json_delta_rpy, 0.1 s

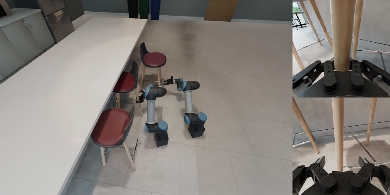R 836 -67 272, 45 82 -35, 85 -51 -9, 84. L 489 453 309, -41 86 -30, 91 39 -14, 15. Camera -834 661 1746, 68 -17 -71, -25 -97 0

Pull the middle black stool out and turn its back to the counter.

{"right": {"grip": 1.00}, "left": {"position": {"x": 4.0, "y": -4.0, "z": -0.3}, "rotation": {"roll": -0.2, "pitch": -0.1, "yaw": -0.4}, "grip": 0.17}}
